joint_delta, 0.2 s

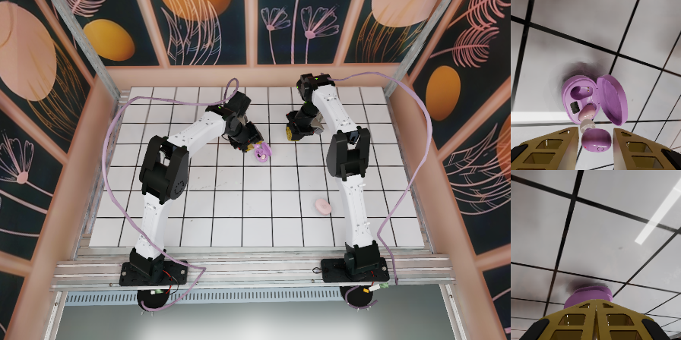R joints 12 146 141 -88 -23 82, 449 -137 79, -14 36 -92, -94 -34 1, 0. L joints -31 128 105 -44 20 -55, 423 -8 82, 15 -48 -86, 30 -81 50, 20. Camera -164 1 953, 48 -1 -88, -2 -100 0

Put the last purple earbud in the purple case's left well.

L498509486533497501496
